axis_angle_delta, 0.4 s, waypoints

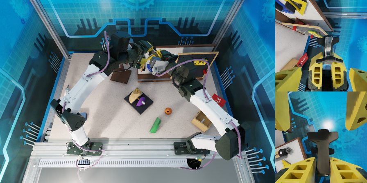R 375 -100 395, 82 57 -2, 25 -34 91, 17. L 357 -50 413, 49 -76 -42, 24 -35 91, 64. Camera -158 -4 961, 50 0 -87, -1 -100 -1

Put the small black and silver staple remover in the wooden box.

right position: -0.8 -4.2 -3.4; rotation: 0.05 0.88 -0.46 15.2; gripper: 1.0
left position: -1.5 2.4 1.3; rotation: 0.33 -0.87 -0.37 1.2; gripper: 6.4
